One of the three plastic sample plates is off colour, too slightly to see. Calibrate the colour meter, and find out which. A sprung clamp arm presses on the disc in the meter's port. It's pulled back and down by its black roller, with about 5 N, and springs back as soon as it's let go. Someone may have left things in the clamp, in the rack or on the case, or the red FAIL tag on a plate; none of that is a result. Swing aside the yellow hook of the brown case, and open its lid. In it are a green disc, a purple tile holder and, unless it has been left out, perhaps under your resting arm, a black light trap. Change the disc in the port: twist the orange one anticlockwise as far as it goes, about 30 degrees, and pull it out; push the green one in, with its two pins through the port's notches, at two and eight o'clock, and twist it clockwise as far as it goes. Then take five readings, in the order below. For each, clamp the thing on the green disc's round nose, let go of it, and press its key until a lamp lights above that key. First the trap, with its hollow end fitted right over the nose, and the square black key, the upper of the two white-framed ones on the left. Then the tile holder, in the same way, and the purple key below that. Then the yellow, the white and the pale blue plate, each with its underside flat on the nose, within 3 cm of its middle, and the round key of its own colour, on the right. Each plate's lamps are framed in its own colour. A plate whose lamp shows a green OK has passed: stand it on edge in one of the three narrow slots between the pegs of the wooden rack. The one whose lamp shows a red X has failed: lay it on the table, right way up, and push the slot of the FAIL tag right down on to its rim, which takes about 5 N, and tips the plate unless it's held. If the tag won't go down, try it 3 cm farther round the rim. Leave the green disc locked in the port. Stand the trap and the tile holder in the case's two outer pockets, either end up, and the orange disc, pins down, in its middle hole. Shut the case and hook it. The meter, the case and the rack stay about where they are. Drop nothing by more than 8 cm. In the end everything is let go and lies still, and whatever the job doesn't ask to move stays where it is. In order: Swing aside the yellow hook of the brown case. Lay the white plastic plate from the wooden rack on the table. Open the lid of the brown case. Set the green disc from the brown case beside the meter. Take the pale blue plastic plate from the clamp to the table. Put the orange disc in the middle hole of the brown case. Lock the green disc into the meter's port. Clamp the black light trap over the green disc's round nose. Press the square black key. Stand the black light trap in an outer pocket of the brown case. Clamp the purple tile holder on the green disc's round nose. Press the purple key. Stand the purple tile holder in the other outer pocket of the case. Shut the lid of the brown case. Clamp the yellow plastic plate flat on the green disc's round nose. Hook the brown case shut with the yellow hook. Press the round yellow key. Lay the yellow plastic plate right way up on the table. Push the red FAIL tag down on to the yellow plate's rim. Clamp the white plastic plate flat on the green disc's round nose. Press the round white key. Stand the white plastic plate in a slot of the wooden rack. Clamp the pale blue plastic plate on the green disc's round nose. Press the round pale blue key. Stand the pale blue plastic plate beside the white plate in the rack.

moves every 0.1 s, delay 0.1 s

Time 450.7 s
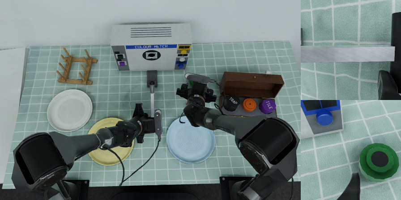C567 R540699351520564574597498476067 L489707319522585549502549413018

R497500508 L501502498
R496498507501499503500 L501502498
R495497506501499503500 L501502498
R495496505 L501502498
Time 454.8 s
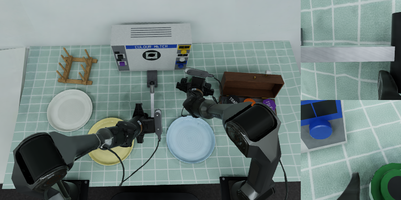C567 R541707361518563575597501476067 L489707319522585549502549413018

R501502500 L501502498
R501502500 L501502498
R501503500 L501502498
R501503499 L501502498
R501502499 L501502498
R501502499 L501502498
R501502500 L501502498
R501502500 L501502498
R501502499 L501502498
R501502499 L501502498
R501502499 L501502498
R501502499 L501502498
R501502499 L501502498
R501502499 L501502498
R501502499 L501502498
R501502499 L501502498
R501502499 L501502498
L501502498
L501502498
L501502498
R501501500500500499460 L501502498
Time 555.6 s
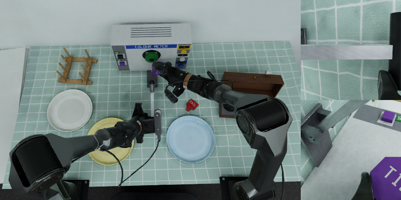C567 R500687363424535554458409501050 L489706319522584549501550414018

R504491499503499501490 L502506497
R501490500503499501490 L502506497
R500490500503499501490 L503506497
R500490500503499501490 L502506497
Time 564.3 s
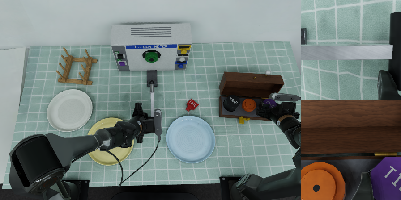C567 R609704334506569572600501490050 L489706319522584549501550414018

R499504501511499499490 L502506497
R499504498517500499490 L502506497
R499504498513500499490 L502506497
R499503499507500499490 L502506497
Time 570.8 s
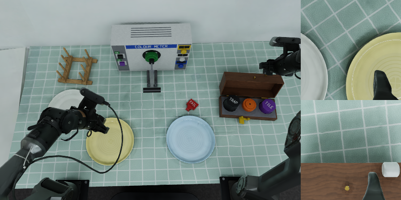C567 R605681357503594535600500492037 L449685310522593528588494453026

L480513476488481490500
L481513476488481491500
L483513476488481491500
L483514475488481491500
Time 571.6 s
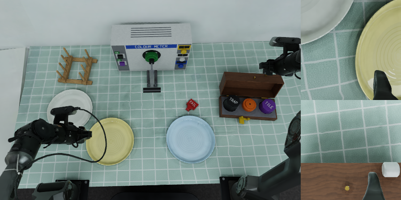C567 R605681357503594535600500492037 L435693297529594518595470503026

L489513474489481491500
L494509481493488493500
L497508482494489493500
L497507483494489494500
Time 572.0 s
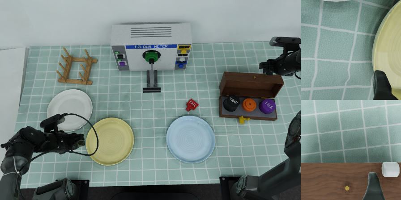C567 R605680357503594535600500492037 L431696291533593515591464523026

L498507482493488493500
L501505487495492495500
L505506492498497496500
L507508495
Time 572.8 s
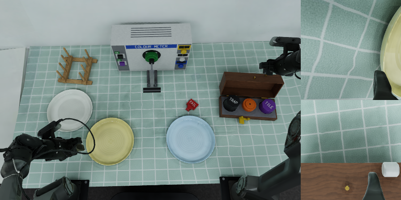C567 R605680357503594535600500492037 L431699287536592515585461534026

L505508499
L504505498
L503504497
L503504497
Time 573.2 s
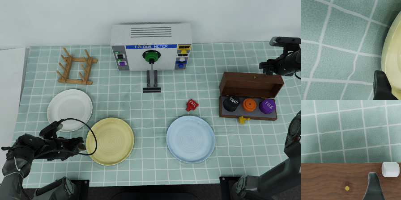C567 R605680357503594535600500492037 L431701288536592515585461534026

L503503497
L503503497
L503503497
L503503497
L503503497
L503503497
L503503498
L502502499
hold
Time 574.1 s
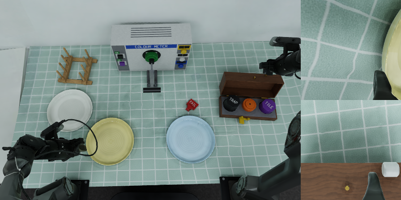C567 R605680357503594535600500492037 L432701287537592515585460534026

hold
hold
R501507503 L503510502
R501513506 L506519506
R501519508 L507523507
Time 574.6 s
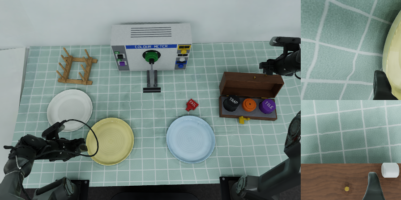C567 R605681357503593536600500492037 L433704287537592513585460534026

R501525509 L507522507
R501521506 L504514504
R500514503 L501506503
R499509501499500501463
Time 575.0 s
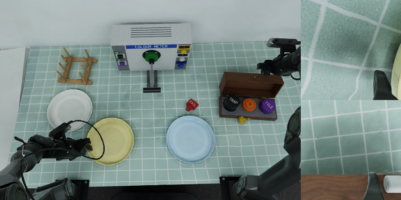C567 R605685359504593536600499492037 L435710289537592514585461535026

R499507500499500501463
R499507500498500501479
R499507500498500501485
R499507500498500501485
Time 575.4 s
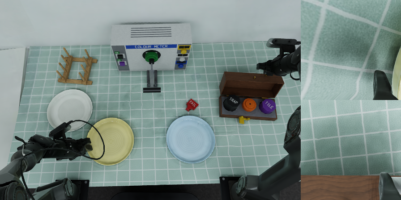C567 R605685359503593537600499492016 L435710289537592514585461535026

R500507500498500501485
R499501489
R498496479
R496493466
R496493458
R495498453497500501490
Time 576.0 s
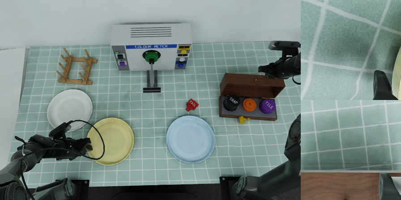C567 R605681352504592538600499492016 L435710289537592514585461535026

R495503452497500501490
R495510452496500502490
R496516453496499502490
R497515468497499501490
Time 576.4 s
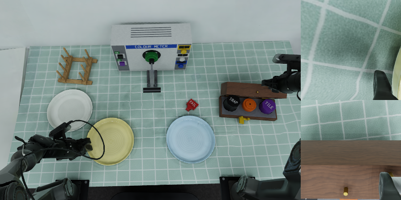C567 R603680337504592538600499492016 L435710289537592514585461535026

R497521469497499501490
R498526466497499501490
R498523474497499501490
R499526477497499501490
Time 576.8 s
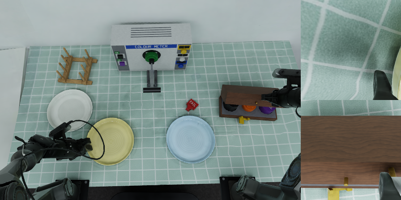C567 R602685327503593536600500492016 L435710289537592514585461535026

R499527480
R500526483
R500523488
R500518493
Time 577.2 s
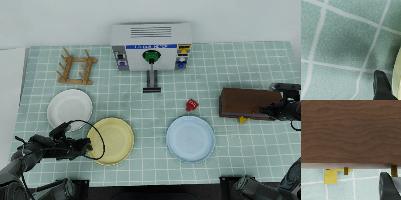C567 R602693319503594534600500492016 L435710289537592514585461535026

R500515496
R501512497
R501509499
R501508500
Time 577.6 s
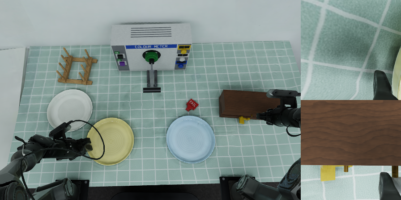C567 R602696317503594535600500492016 L435710289537592514585461535026

R500509499
R500511498
R500512498
R500511498
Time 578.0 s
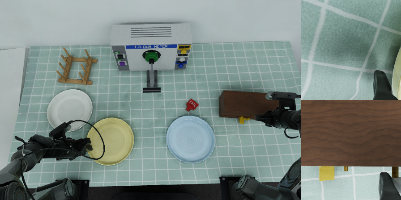C567 R602699316503593536600500492016 L435710289537592514585461535026

R500508499
R500507500
R500507500499500501519
R500506500499500501519
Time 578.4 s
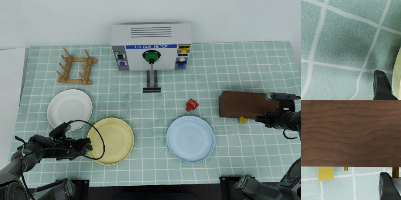C567 R602699316503593536600500493020 L435710289537592514585461535026

R500506500499500501514
R499506499
R499506499
R499506498
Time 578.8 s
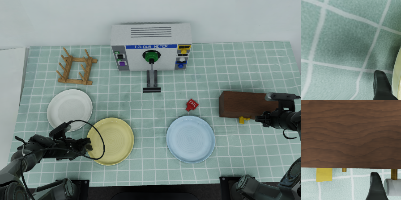C567 R602699317504593537600499493033 L435710289537592514585461535026

R499506498
R499506498
R499505498498502502500
R499505499498502502500
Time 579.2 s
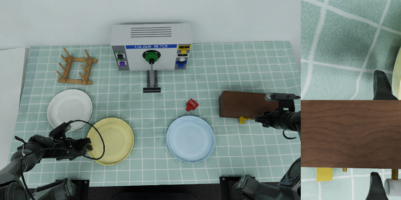C567 R602699317503593537600499494033 L435710289537592514585461535026

R499505499498502502500
R499505498
R500505498
R500505499
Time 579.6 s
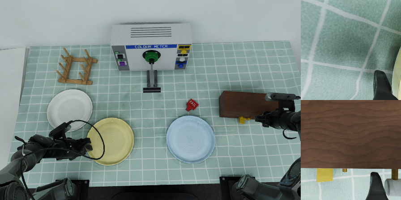C567 R602699317503593537600499493033 L435710289537592514585461535026

R499505499
R499505499
R499505499
R500505499
R500505498
R499505498
R499505499
R499505499
R499505498
R500505498
R500505499
R499505499
R499505499
R499505499
R500505498
R500505498
R499505499
R496495494 L501502500499500500484
R493484489 L502504500499500500484
R479488490 L502504501500500500492
R465496494 L501502501
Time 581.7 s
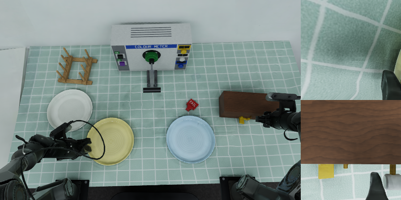C567 R600696315504593537600499492033 L435711289537592513585461535010

R459504499
R458508500499501502467 L501501499500500500490
R460509502500502501467 L501502499500500500490
R466508502500502501482 L501502499
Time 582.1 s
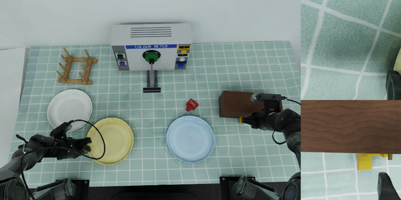C567 R585697315502594535600500494000 L435711290537592514585460535002

R470515503 L500501498
R472522503 L500501498
R482530503 L500502498
R492535502 L500502498
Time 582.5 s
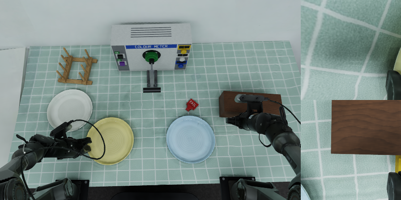C567 R575703316502593536600500493000 L435711290537592514585460534002

R503532501 L500501498
R508527500 L500501498
R512512499 L501502498
R513500498 L501501498
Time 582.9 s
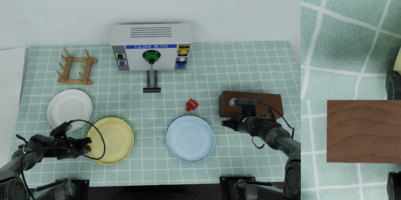C567 R577710316503593536600500493000 L435711290537592514585460534002

R513493497 L500501498
R512488498 L500502498
R515487499 L500501498
R519489499 L500501498
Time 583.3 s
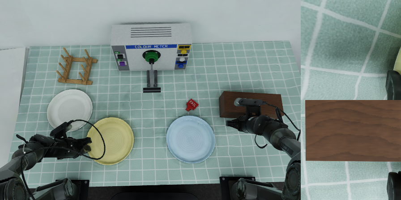C567 R580708315502594535600501493000 L435711290537592514585460534002

R521491499 L500502498
R522491500 L500501498
R517494501 L500501498
R511497501 L500502498
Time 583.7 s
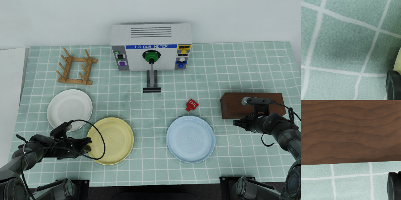C567 R586705315502594535600500493000 L435711290537592514585460534002

R501493499 L500502498
R495489498 L500501498
R495491498 L500501498
R495492498 L501502498
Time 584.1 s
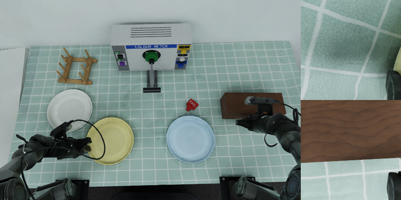C567 R586703314502593536600500493000 L435711290537592514585460534002

R495492498 L500502498
R494491498 L500501498
R494491498 L500501498
R495492498 L500502498
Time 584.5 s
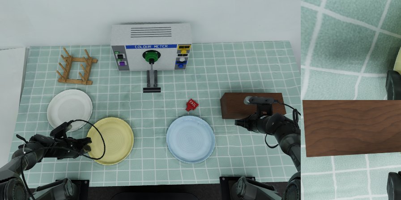C567 R584700314502593536600500493000 L435711290537592514585460534002

R495492498 L500502498
R496493498 L500501498
R498495499 L500501498
R499497500 L500502498
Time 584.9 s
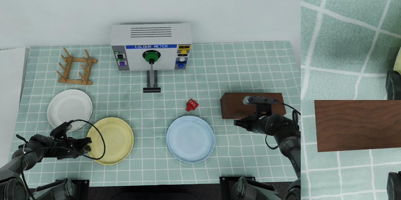C567 R583698313502593536600500493000 L435711290537592514585460534002

R500498501 L500501498
L500501498
L500502498
L500502498
L500501498
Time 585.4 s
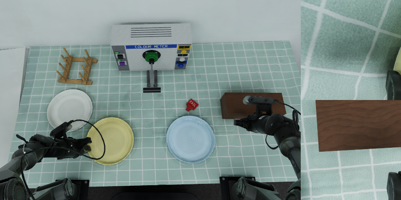C567 R583698313502593536600500493000 L435711290537592514585460534002

L500501498
L500502498
L500502498
L500501498
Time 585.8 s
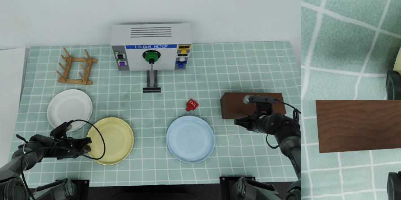C567 R583698313502594535600501492000 L435711290537592514585460534002

L500501498
L500501498
L500502498
L500502498
L500501498
L500501498
L500502498
L500501498
L500501498
L500501498
L500501498
L500501498
L500501498
L500501498
R494495501501495498540 L500489499
R488490502502491497540 L500476500
R481485503503485495528 L500469512505503504498
R477482504505481493508 L499467526512507508498
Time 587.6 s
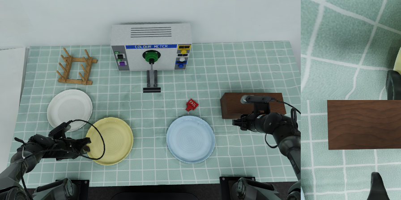C567 R579696313501593536600498501039 L435707289535592514586462535002

R474481506506478493500 L499471537517508511498
R474482508507478493500 L500475541520509511498
R473482511507477493500 L500476545522509511498
R473482512507476492500 L501474548523509512498
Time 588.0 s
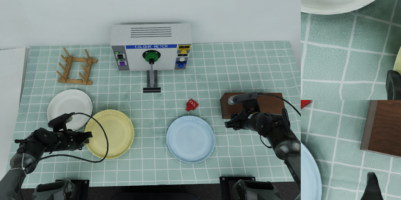C567 R571691316498591541596490525039 L435701299527593526592467520002

R472481513508476492500 L502472548523509512498
R471481514508477492500 L502471547523508512498
R471481513508477492500 L503470547524508511498
R471481513508477492500 L504469547524509511498
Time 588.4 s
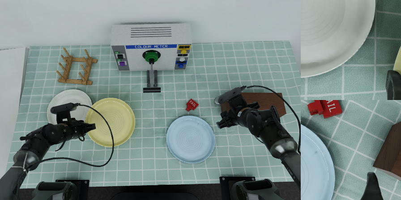C567 R561686320494589546585480549039 L436695311519588543597478503002

R470483511508476491500 L505468547524509511498
R470484510508476491500 L506468546523509510498
R470485508508477491500 L508468546523509510498
R470484508508477491500 L509467545523509510498
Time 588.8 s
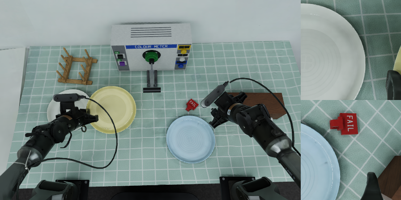C567 R551681323489585551567468567039 L437689323514579560599490490002

R469484509508477491500 L509466544524510510498
R468484509508477491500 L510465544525510510498
R467485508508477491500 L510464543525510509498
R466485508509478491500 L511464543525510509498
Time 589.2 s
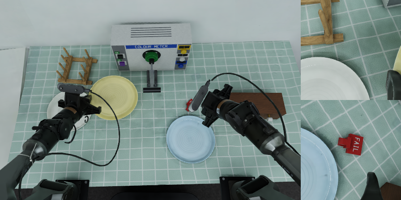C567 R540676326484582555544457578039 L439683335513566574598505479002

R466485508509478490500 L511463542525511509498
R466485508509478490500 L512462541525511508498
R464485507510478490500 L513461540525512508498
R462485505510478490500 L512460539525512507498
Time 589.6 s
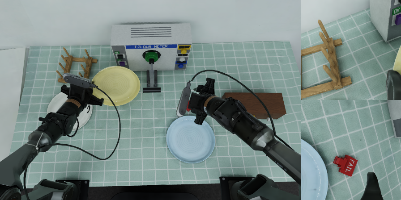C567 R528671328478579557519446582039 L442676346517550585592522468002

R460489503507483493500 L511462535522510506498
R458492502505488495500 L510465530520509505498
R457495501503492496500 L509468527518508504498
R470497501502496498500 L506473521514506503498
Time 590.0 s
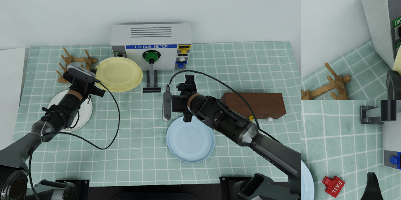C567 R514669329474577558500439580039 L445670355524536590587534464002

R472503505 L508471522516507504498
R469509509 L509468525519509505498
R474509508 L509470522517508504498
R483511509 L506474515513505502498
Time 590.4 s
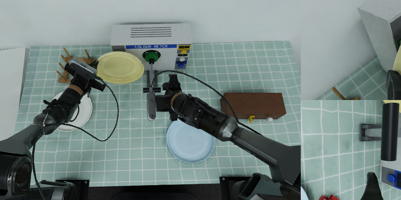C567 R504672331474577558498439579039 L447666361530526592582543461002

R490511511 L504479509508503500498
R491513514 L502483506506501500498
R491514516 L502484506506501499498
R494508512 L501484506506500499498
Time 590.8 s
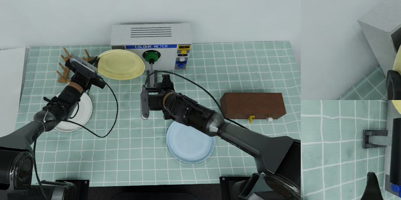C567 R502677334475578558497440580039 L448665362531524592580545461002

R496502507 L501484506505500499498
R497497504502500503461 L501484506505500499498
R498496503501500503461 L501484506505500498498
R498497502501500502476 L501484505505500498498
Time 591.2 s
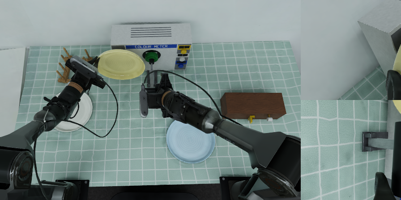C567 R501678337475576559498438579018 L448665362531524592580545461002

R499499499500500501483 L501484506505500498498
R499499499500500501483 L501484505505500498498
R499499499500500501483 L501484505505500498498
R499506492499500501490 L501484506505500498498
R499513484497500501490 L501484506505500498498
R499522476496500501490 L501484505505500498498
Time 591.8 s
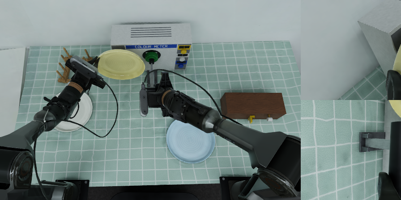C567 R501678337475576560499438578018 L448665362531524592580545461002

R500531469494500501490 L501484505505500498498
R500538466492500501490 L501484506505500498498
R499542467491499501490 L501484505505500498498
R499545469491499501490 L501484505505500498498
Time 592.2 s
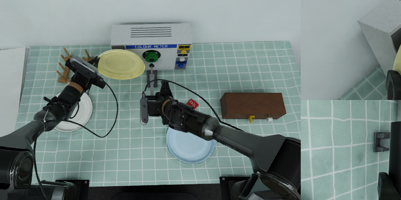C567 R501685329474578557499440580018 L448665362531524592580545461002

R500547472491500501490 L501484506505500498498
R499538479493500501490 L512488506505500498498
R499527486494500500490 L523493506505500498498
R500518491495500500490 L534497507505500498498
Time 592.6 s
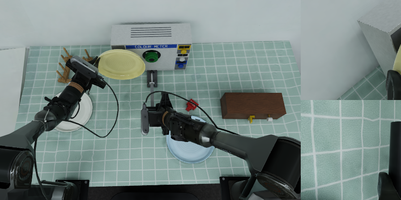C567 R501693324474580554499444583018 L450666362531524592580545461002

R500514493496500500490 L540498507505500498498
R500513494496500500490 L537497508505499498498
R500514494496500500490 L535495508506499498498
R500513494496500500490 L531493508506499498498
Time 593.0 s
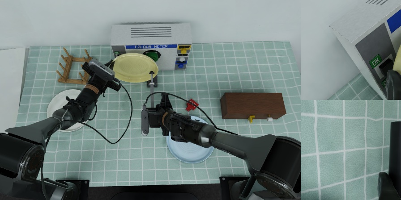C567 R501693323474580554499444583018 L462672362532525591580545460002

R499513494497500500490 L528491508506499498498
R499513494497500500490 L523490508506499498498
R500513494496500500490 L518489507506499498498
R500513494496500500490 L515489508505500498498
